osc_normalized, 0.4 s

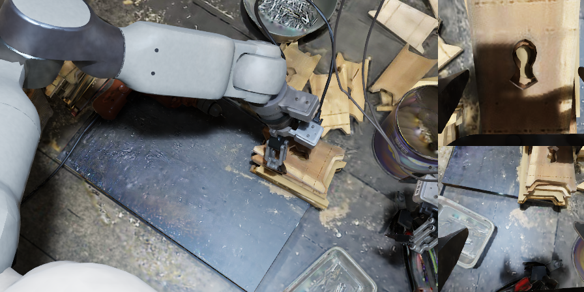R 441 -140 242, -14 52 -84, 97 26 0, 100. L 479 61 104, 4 -38 -93, -99 -10 0, 101. Camera 114 5 1186, 25 17 -95, 57 -82 0

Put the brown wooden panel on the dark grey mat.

[0.000, 0.000, 0.000, 0.000, 0.000, 0.000, -1.00, -0.002, -0.001, -0.002, -0.008, -0.005, 0.000, -0.36]
